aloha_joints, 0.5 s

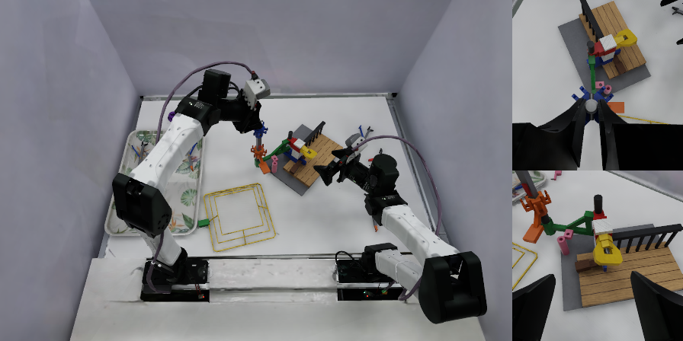R joints 8 56 23 24 -32 -6, 308 -173 191, 75 64 -16, 65 -76 0, 82. L joints -25 97 97 -37 34 24, 382 42 289, 36 -79 -50, -91 -42 1, 13. Camera -173 54 959, 50 0 -87, -1 -100 0
[-0.433, 1.689, 1.691, -0.648, 0.596, 0.417, 0.16, 0.138, 0.985, 0.396, 0.419, -0.555, -0.098, 0.99]

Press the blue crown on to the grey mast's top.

[-0.426, 1.691, 1.767, -0.722, 0.608, 0.416, 0.35, 0.061, 1.323, 0.859, 0.036, -0.461, 0.007, 0.86]
